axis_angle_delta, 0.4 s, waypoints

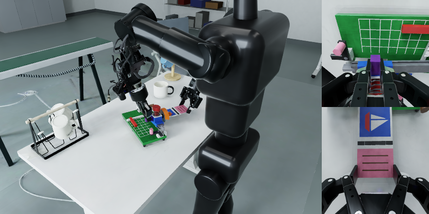R 276 -139 43, 22 43 -88, 88 -47 -1, 70. L 327 95 96, -17 -20 -96, 89 -45 -7, 16. Camera -257 801 704, 50 -69 -52, -81 -59 0

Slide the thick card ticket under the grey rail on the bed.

right position: 0.3 0.6 -0.9; rotation: 0.54 -0.59 -0.61 0.2; gripper: 2.9
left position: 0.0 0.0 0.0; rotation: 0.09 -0.50 0.86 0.1; gripper: 0.0
